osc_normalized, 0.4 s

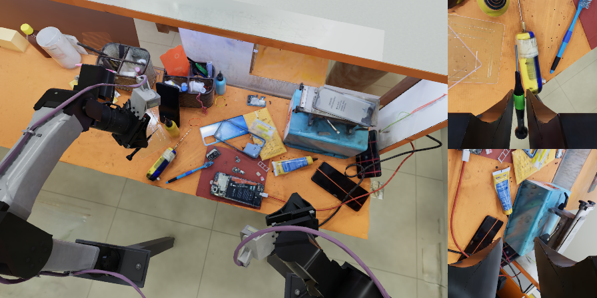R 217 -154 193, 64 28 -72, 67 27 70, 36. L 335 256 128, 18 -44 -88, -60 -76 26, 13. Camera 154 1 774, 28 4 -96, 15 -99 0

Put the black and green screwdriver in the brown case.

[0.000, -0.002, 0.000, 0.007, 0.000, -0.006, 0.17, 0.070, 0.276, -0.029, 0.051, -0.042, 0.043, 1.00]
